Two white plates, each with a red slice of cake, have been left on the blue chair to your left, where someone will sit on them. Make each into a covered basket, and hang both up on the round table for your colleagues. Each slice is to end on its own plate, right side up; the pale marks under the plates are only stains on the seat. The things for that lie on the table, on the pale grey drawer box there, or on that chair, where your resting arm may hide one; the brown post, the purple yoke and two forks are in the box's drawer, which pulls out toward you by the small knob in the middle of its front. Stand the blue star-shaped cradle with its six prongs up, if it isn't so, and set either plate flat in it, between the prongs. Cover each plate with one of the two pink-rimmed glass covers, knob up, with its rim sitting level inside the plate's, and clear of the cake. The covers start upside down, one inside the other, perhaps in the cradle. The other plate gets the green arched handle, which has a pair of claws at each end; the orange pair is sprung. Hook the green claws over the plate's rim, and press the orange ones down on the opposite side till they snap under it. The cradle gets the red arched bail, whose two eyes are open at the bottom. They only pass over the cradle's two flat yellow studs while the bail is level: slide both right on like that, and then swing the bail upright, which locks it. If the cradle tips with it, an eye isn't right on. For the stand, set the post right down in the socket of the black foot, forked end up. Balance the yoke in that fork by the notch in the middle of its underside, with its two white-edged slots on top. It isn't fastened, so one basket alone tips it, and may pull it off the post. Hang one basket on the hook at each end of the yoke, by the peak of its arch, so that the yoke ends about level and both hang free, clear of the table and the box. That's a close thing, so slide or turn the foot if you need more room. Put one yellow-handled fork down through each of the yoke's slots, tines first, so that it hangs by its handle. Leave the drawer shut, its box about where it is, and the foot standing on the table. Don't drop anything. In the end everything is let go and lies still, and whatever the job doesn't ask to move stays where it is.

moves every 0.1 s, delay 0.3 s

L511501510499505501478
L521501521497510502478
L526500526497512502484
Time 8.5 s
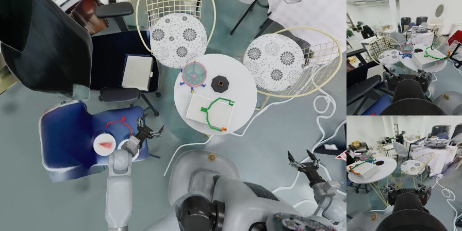C582 R661753239493561579600503506102e619715103 L478747280548556568581502441101e449682142

L515501516498507502495
L515503515498507502477
L521504520497509502478
L526501525497511503485
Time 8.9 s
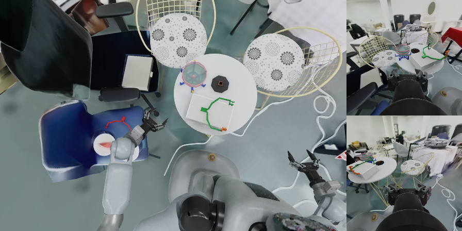C582 R661753239493561579600503506102e619715103 L485747287554559560573502432080e440681156

L516502515497507502500
L516502516498507502477
L521504520497508503477
L526501525498510504485
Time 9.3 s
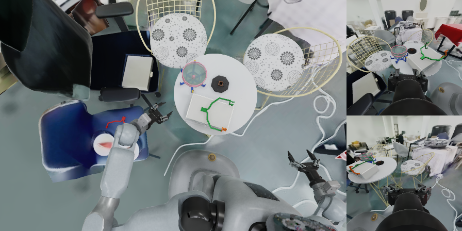C582 R661753239493561579600503506102e619715103 L494748296559563550564502423058e434678173

L515503515498506503500
L514504516498505503487
L521504520497507503487
L526501525498509504491
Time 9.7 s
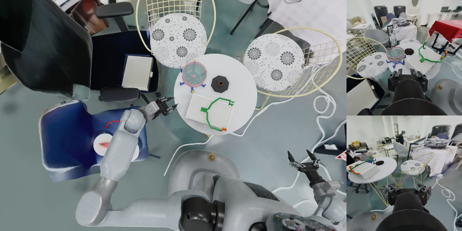C582 R661753239493561579600503506102e619715103 L503748303562567541554502416037e431671191

L514503516499505503500
L514505515499505503500
L520507519498506503500
L524503523499507504500
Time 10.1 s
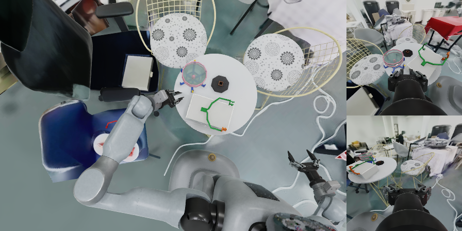C582 R661753239493561579600503506102e619715103 L512748312563570533546501411025e432660211

L515503516499505503500
L511505512499503502500
L510507511499502502500
L510506510499503502500
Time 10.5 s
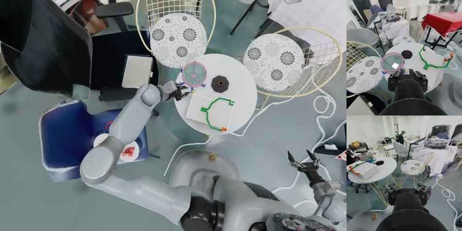C582 R661753239493561579600503506102e619715103 L520750319563573526538501407025e438651228

L508504509
L506504507500501501500
L505504505
L505502505500501501500
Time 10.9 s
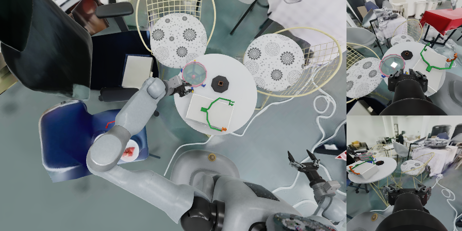C582 R661753239493561579600503506102e619715103 L525752323562575523534500406025e443648237

L504502505
L504502505500501500500
L504503504500502500500
L503502503
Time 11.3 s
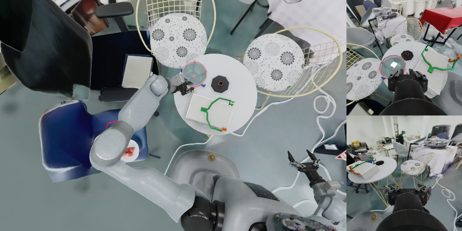C582 R661753239493561579600503506102e619715103 L527753325561576522533501406025e446648240

L501501501
hold
hold
hold
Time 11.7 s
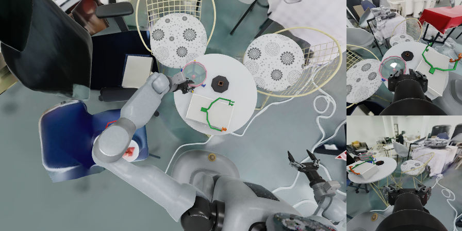C582 R661753239493561579600503506102e619715103 L528754326562576521531501405025e448648244

L509511503499497501500
L518520506499493501500
L519519503499496501500
L515515501499498500500
L507507503500499500475
L502502501500500500475
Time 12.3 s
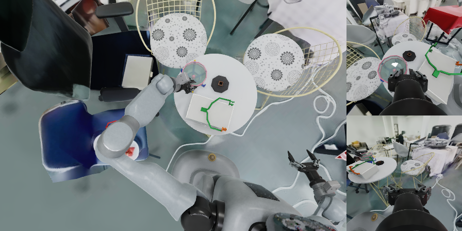C582 R661753239493561579600503506102e619715103 L532759328560577524537500407025e450649247

L500499502500500500486
L500499501500500500495
L500499501500500500495
L501500501500500500494
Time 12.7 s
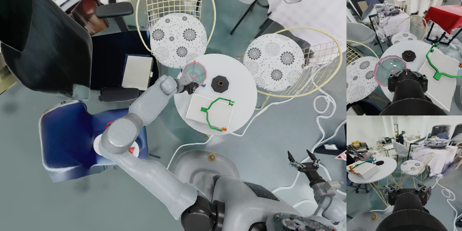C582 R661753239493561579600503506102e619715103 L535762328559577524538500407006e452650249

L501489501
L501479501
L501463501
L501454500
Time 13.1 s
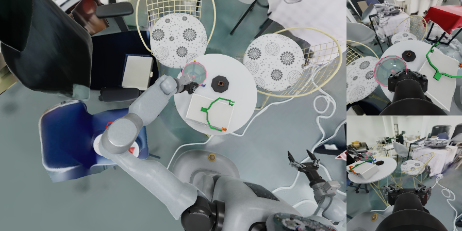C582 R661753239493561579600503506102e619715103 L535761328559577524538499407006e452649249

L503469502
L503490501
L500501498
hold
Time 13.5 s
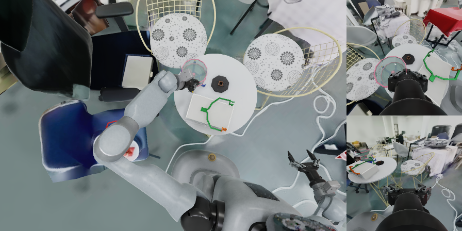C582 R661753239493561579600503506102e619715103 L535748329559577524538500407005e449646244

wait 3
R495495513503496498488 L511497498504505502495
R490489527506491496488 L522495496507509503495
R490489527506491496491e533499503 L526493496506510502495
R490489526506492496485e535497502 L524492497506509502495
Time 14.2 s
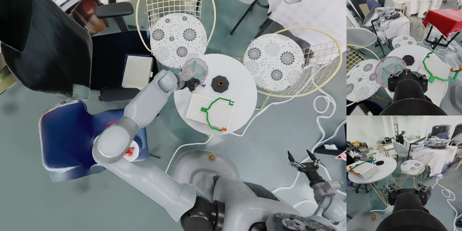C582 R661752240493560580600502507100e620715104 L535747328559577524537501407005e449645244

R487490527506491496487 L524492497507510503495
R487488528506491496491 L526492496507510503495
R488487529506491496484 L526492496507509502495
R487486530506491496486 L526493496508510502495
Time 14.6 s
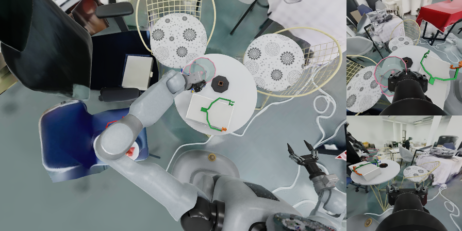C582 R656747251486553583598495519084e632717106 L544745327559577523524511403005e451643247

R488486530506492495490e530507519 L525493496507510503495
R487486530506492495485e531505521 L525492496507510503495
R486486530505492495487 L526492497508510502495
R487485529505492495491 L525493495507510502495
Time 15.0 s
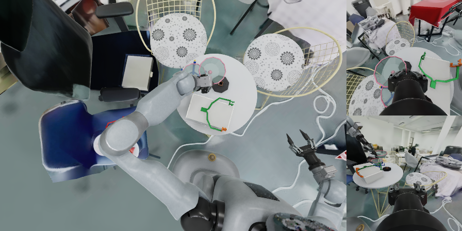C582 R651742263479547586594487531067e642721114 L553743325559578523510521403005e455641250

R487484529505492495485 L524493495507510502495
R487484530505492495487 L525492496508510502495
R486485529504493496491 L525492496507509502495
R487485528504493495485 L526492495507509502495
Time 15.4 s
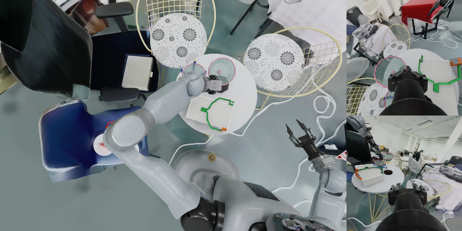C582 R646736275472542586589477540052e654724124 L563741323559578522495531405005e460639254

R486484529504493494487 L525492495508510502495
R487484529504493495491 L525493495508510502495
R486484528504493495493e524497535 L525493495507510502495
R487484529504493494495e524495536 L525492495507510502495
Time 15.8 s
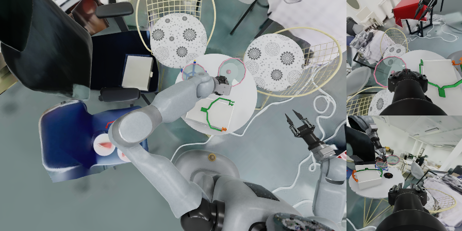C582 R640729287466539585582468547034e664726136 L572738321559578522481540410005e464636257

R487483528504493495500 L524492496508509502495
R487483528503494495500 L524492495508509502495
R486484529503494494500 L525493493508510502495
R486483528503494494500 L525492495507510501495
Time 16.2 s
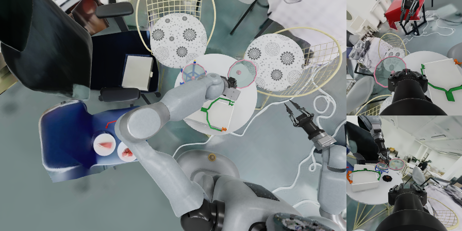C582 R634723298460537584574460553025e673725151 L581736319559577522467548419005e470634261

R487483528503494494500 L524493494507510501495
R487483528503494494500 L523493496508509502495
R488485526503495494500 L522493496507508502495
R492490517502497497500 L516494497505506501495
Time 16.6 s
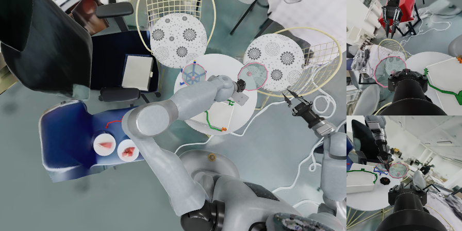C582 R628716310456537582566452558025e678724167 L590734317560577522455555430005e476632264

R492492514501498498500 L507496499502502500495
R493494514500498497500 L503498501
R493493513501498497500 L502498501
R495495511501498498500 L502498500
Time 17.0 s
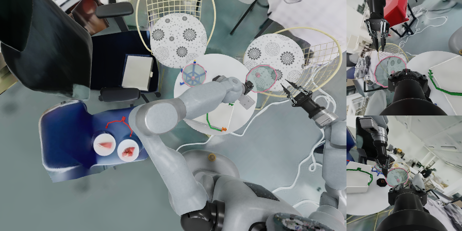C582 R624711319454537580559445559025e680721179 L597732315560577522447559439005e481630265

R495496509501498498500 L502498500
R497497508 L502498501
R497497506 L502498501
R497498505500499499500 L502498501
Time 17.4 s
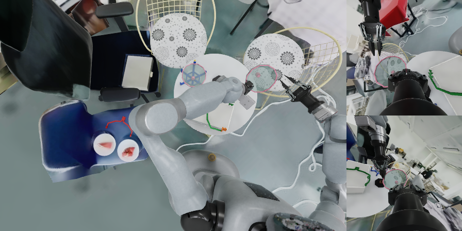C582 R622709323453538579555443560025e680720186 L597732315560577522447559439005e481630265

R497498505 L502498501
R497498505500499499500 L502498501
R497498505 L502498501
R499499503 L502498501
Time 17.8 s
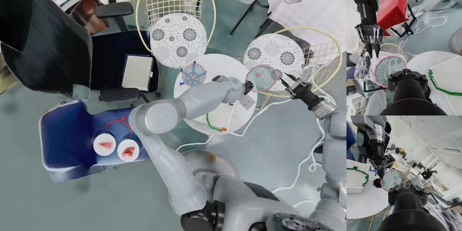C582 R621707326453538579554441561025e680719189 L597732315560577522447559439005e481630265

L501499501
hold
hold
hold
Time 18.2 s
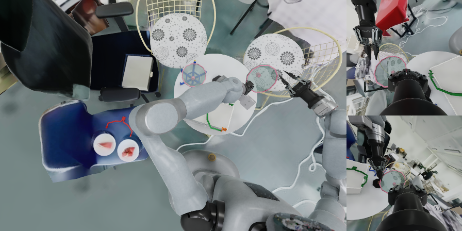C582 R620706327452539579553441561025e679719191 L597732315560577522447559439005e481630265

R494505507499498498500
R489509513498497497500
R491506512
R493505510499499499500
R493505509
R493504508499499499500
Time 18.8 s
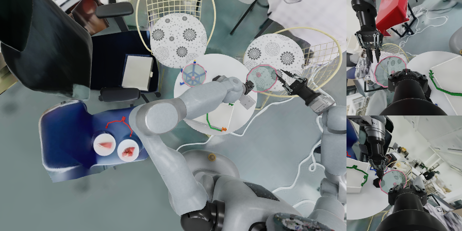C582 R618709330452541577550441563025e679718195 L597732315560576522448559439005e481630265

R495503507
R497501506500499499500
R497502504
R498501504
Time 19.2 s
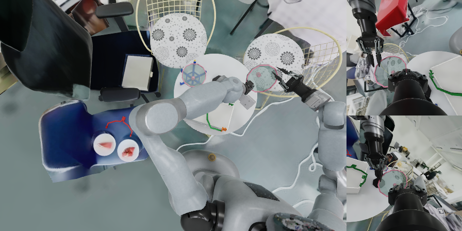C582 R615711333451543576548441565025e677718199 L597732315560576522448559439005e481630265

R497502504
R497501505
R497501505
R498500503500500500475
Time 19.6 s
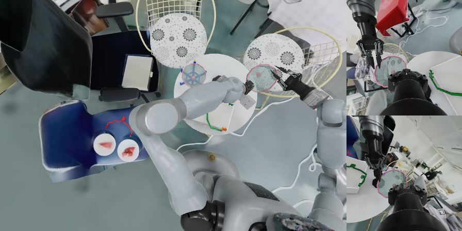C582 R614712335451544575547441565025e676718201 L597732315560576522448559439005e481630265

R500500501500500500475
R500499501500500500485
R500499500500500500493
R500499500500500500493
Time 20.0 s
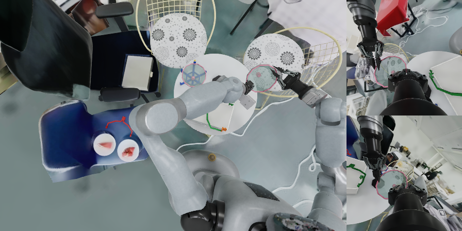C582 R613713336451544575547441565015e676718202 L597732315560576522448559439005e481630265

R500500500500500500493
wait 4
L500500500500500500518
L500500500500500500518
L494493498500500500514
L488486495500500500505
L480477492
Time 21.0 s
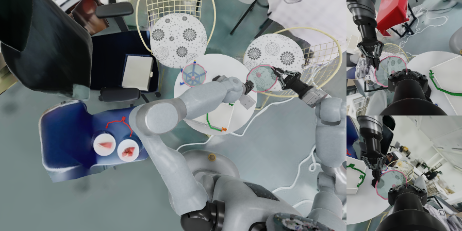C582 R613713336451544575547441565006e676718203 L597732316561576523448559439012e480629265

L475473488
L484483492
L495498495
L499504495
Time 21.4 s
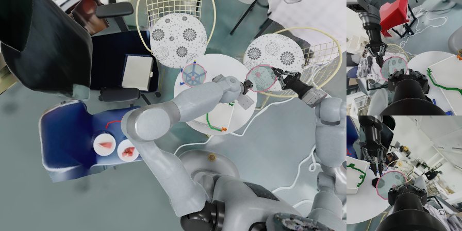C582 R613713336451544575547441565004e676718203 L592724314561576523448560439022e475627261

L499503497
L499503497
L499503498
L499503498
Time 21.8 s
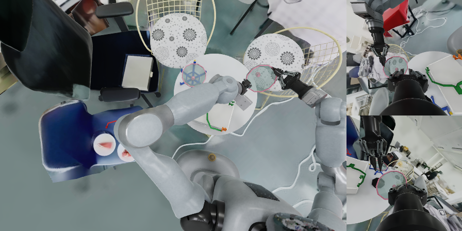C582 R613713336451544575547441565004e676718202 L589721313561576523448560439022e471626258

L499503497
L499503497
L499503498
L499503498
L499503497
L499503497
L499503498
L499503498
L499503497
L499503497
L499503498
L499503498
L499503497
L499503497
L499503498
L499503498
L499503498
L499503497
R507510492497498503497 L499503497
R514521485494497507497 L499502498
R522530484492499508497 L499502498
R519527479491498510497 L499502498
R517522474490497512497 L499502499
R513514484493498508497
R505508486495498509497 L487497492495497495505
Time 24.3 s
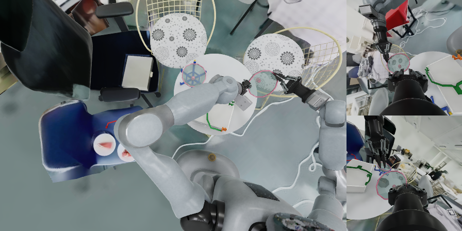C582 R617720330443544570550451572004e677719197 L589721313561576523448560439022e471626258

R498503480494497513497 L475492485490495491505
R501506485495498509497 L479495489492496493500
R498503487495498509497 L483493487492496493505
R493499483494497514497 L479491480489494490505
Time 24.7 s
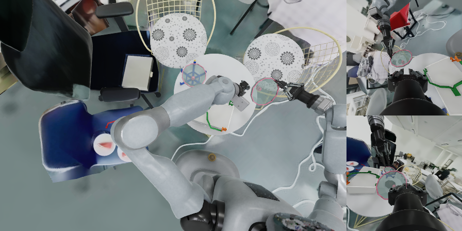C582 R620723322433540563553466578004e678721191 L586720310564574520452559435024e467628255

R495502489496498509497 L484494488493495493500
R493504490495498510497 L485494485493496493505
R488499486494497515497 L480490479489495489505
R485502484493497516497 L475491478487493487507
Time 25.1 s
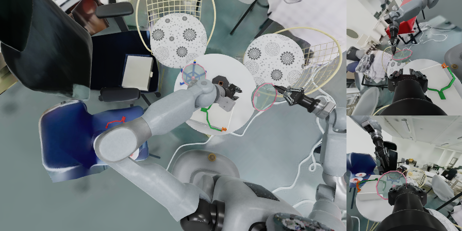C582 R619723316426533558555480582004e676723187 L577718305571569516464555424029e454634245

R484501485493497516497 L477491478488493487505
R483500485493497517497 L480490478489493487507
R483501485493497517497 L481491479489494487506
R482501486493497516497 L484491480489495486507
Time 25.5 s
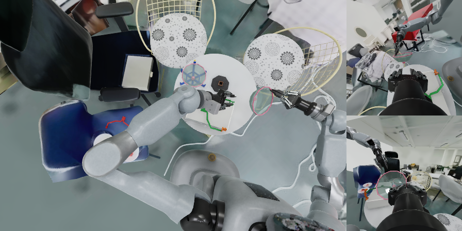C582 R614722311418521553553498585004e672727184 L569715296580559512478546414036e443643233

R482501486494497516497 L485492482489494486505
R481500486494496517497 L488496484488495486500
R482501486493496517497 L492497486488497485500
R482500487493496517497 L495499491489499486500
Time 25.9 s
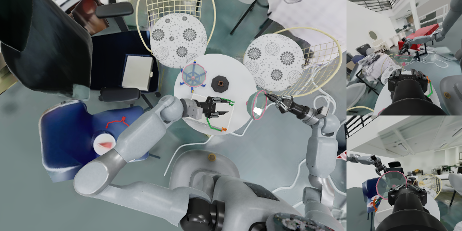C582 R606720305412505548548518586004e666733182 L561711288589545511494534406044e434655218

R482501487493496517497 L497501494489499486500
R481501488494497517497 L501503497489501486500
R480500488494497517497e485508490 L504505498488503487500
R481500489494496516497e489505492 L504507501490503489500
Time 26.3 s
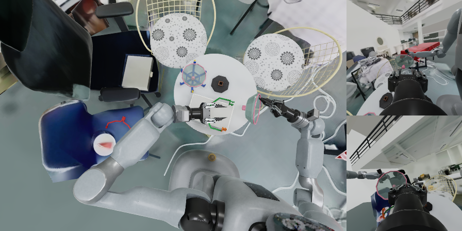C582 R599719300411487543537536586004e658738179 L559709282596525508503518402045e432659212

R483503492494497512497 L504506502492503490500
R485501493495497510497 L504506501493503493500
R491501495498498506497 L502504502496502497500
R493501497498498505497e502499498 L502502502497501497500
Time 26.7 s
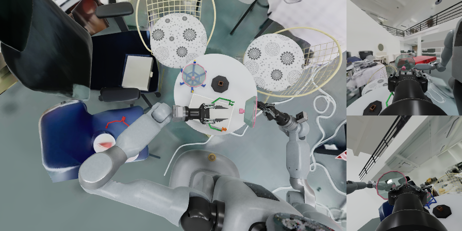C582 R592718296414470542523550584004e651741176 L561709280600506501501502400045e436655223

R492501497498498505497e504499498 L503501502497501496500e504508510
R491502496498498504497 L503502501497502496500e504510509
R493500497498499505497 L502500503498501496500
R493501497498499505497 L503501502498501497500
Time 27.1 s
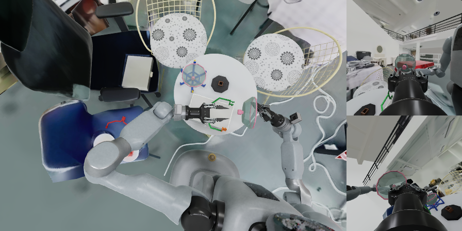C582 R589718295417463541516555582004e648742174 L562710280600499498498495400045e439654231

R492502497498499504497e502499498 L503501501497502497500
R493501497498499504497e504499498 L502501501498502496500
R495502497498498502497 L501501502e500511501
R497501498 L501501502e497509496
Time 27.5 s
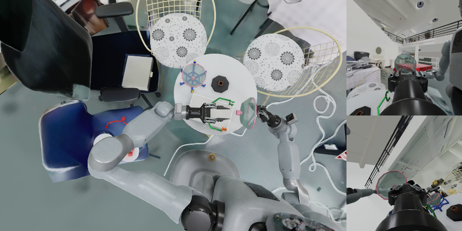C582 R586717294419458541512557581004e647743174 L563711280600493496495491401045e441657234

R498501499 L499498503
R498501499 L500500502
R499501499 L499501502
R499501499 L499500502
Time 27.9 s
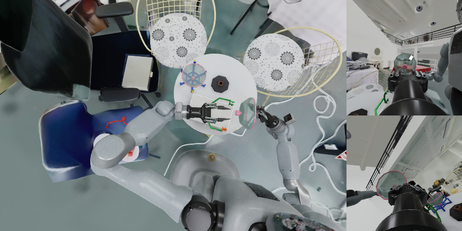C582 R585717293420457541510559580004e648742173 L564711280599490495493490401045e441660236

hold
hold
hold
L508499501
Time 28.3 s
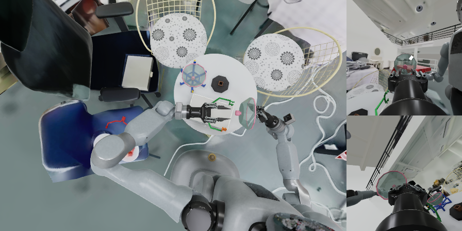C582 R585718293420457541509559580004e648742173 L564711280599490495494490401045e442660236

L515498501500500499500
L517497498
L514498499
L510499499500501499500e501511502
L509499498e500512500
L506498501
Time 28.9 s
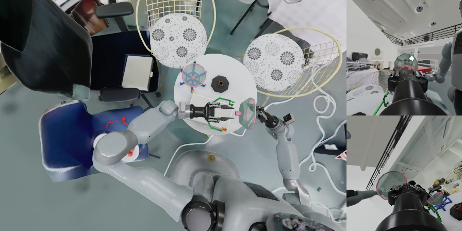C582 R585718293420457541509559580004e648742173 L568711281599490495494490401045e443660238

L506498501
L507500499
L508499498
L506499498
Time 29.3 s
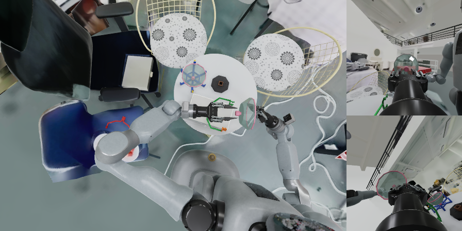C582 R585718293420457541509559580004e648742173 L571710281599489495493490401045e443663239

L504500498501501499460e500505500
L503500499501501499460e500505500
L501500500500500500466
L501500500500500500477
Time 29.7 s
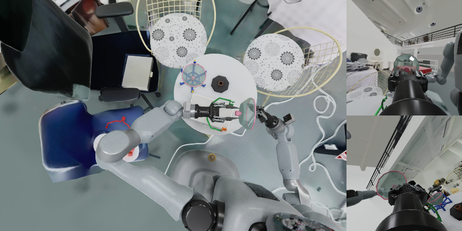C582 R585718293420457541509559580004e648742173 L573710281599488494493490401040e444663240

L501500500500500500477
L501500500500500500477
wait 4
R500500500500500500518
R500500499500500500518
R509505494500500500515
R519511490500500500505
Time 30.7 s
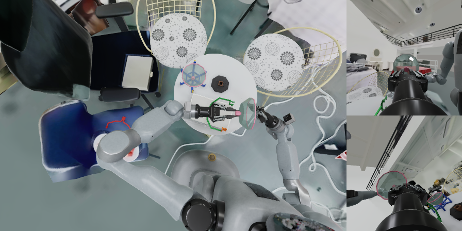C582 R585718293420457541509559580005e648742173 L574710281599488494493491401023e444664240

R529517489499502497500
R531518488499503495500
R528515489499502495500e523489485
R525511491499504490500e526486482
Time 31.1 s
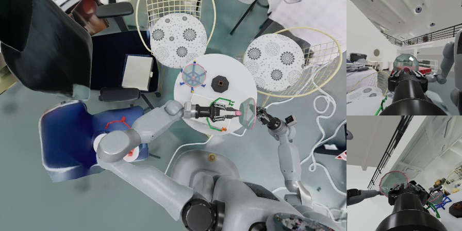C582 R590720290419457540509559581021e651741171 L574710281599488494493491401023e444664240

R524509492499506484500
R525506492499507483500
R525505492499507483500
R524506491499506483500
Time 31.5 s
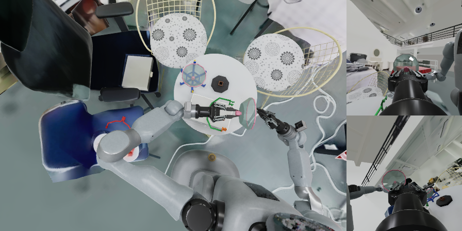C582 R600725287417465544517558579021e658737165 L574710281599488494493491401023e444664240

R524505491499506483500
R525506491499506482500
R525505491499506482500
R525505492499507483500
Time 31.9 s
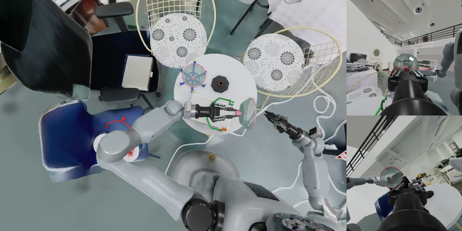C582 R611727283416489554541551575021e669729154 L574710281599488494493491401023e444664240

R524505491499506483500e510480478
R523506491499506483500
R525504492499507483500
R524505491498506483500
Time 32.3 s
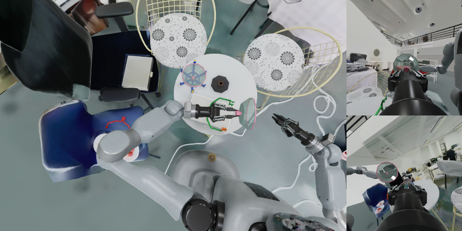C582 R622730280422511561560539570021e676719145 L574710281599488494493491401023e444664240

R524505492499505482500
R514503495499503490500
R512502495499503492500
R516504495499504489500e507481489
